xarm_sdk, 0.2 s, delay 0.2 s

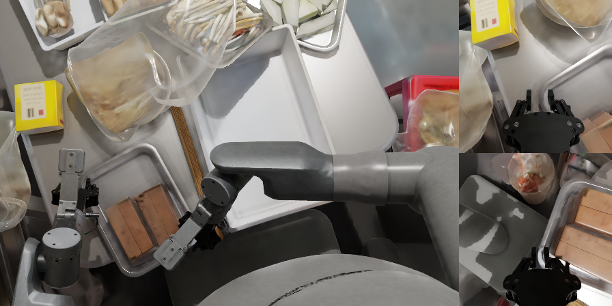R 195 115 33, -32 41 -86, 83 55 -5, 14. L 376 309 47, 59 -1 -81, -30 -93 -21, 30. Camera 175 42 1088, 17 -5 -98, -29 -96 0
right.set_servo_cartesian([194.9, 114.6, 33.3, -176.7, -31.0, 121.8])
right.set_gripper_position(168)
left.set_servo_cartesian([376.2, 309.5, 47.4, -165.4, -33.4, -26.1])
left.set_gripper_position(361)

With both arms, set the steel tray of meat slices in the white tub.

right.set_servo_cartesian([194.9, 114.7, 33.3, -176.6, -31.0, 121.8])
right.set_gripper_position(0)
left.set_servo_cartesian([376.7, 309.0, 32.3, -165.5, -33.3, -26.1])
left.set_gripper_position(0)
